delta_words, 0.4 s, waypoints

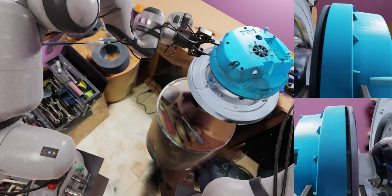R 602 552 404, -82 3 57, 3 100 -1, 57. L 329 552 533, 95 3 -31, 3 -100 -2, 62. Camera 1110, 7 89 46, 100 -8 0

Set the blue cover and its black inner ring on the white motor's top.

R right 1 down 9 away 1 tipaway 0 close 35 L down 11 away 1 tipaway 0 close 39
